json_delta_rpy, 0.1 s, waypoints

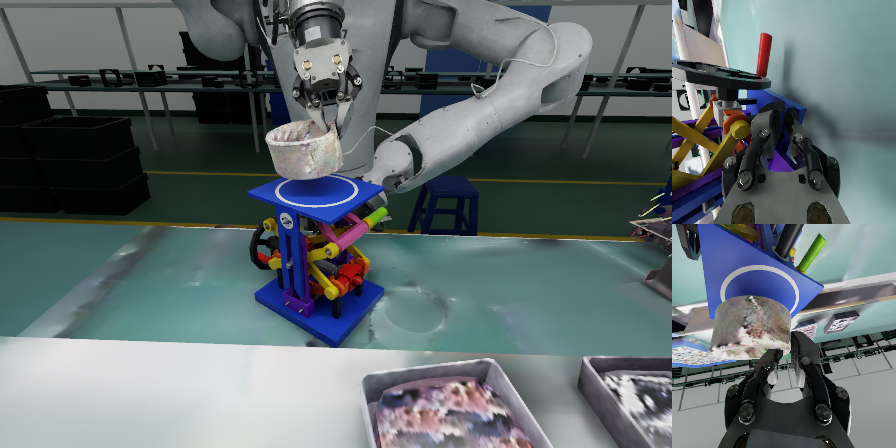R 409 15 290, 43 15 -89, 2 98 17, 10. L 322 -33 29, 39 -69 -61, -68 22 -69, 0. Camera 844 18 394, -87 0 -49, 0 100 0

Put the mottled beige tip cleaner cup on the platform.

{"right": {"position": {"x": -1.2, "y": 8.4, "z": -8.3}, "rotation": {"roll": -5.7, "pitch": -2.8, "yaw": 5.0}, "grip": 0.00}, "left": {"position": {"x": -6.1, "y": 9.2, "z": -13.1}, "rotation": {"roll": 1.7, "pitch": 1.4, "yaw": 0.5}}}
